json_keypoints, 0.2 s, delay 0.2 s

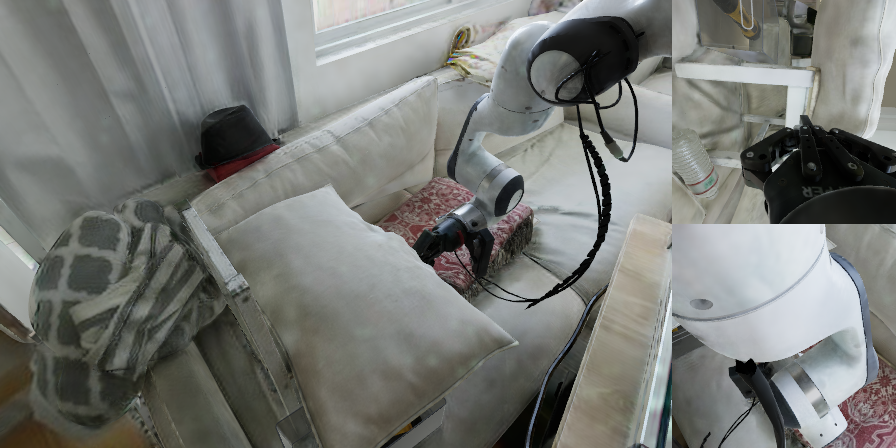R 502 51 266, 28 95 -12, 4 12 99, 0. Camera 253 535 925, 49 -52 -69, -77 -64 -6
{"arm": {"points": [468.3, -63.2, 280.9, 501.3, 49.9, 256.2, 502.2, 52.2, 276.1]}}

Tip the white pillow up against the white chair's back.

{"arm": {"points": [471.7, -64.8, 281.5, 505.9, 48.4, 259.0, 506.6, 50.4, 279.3]}}
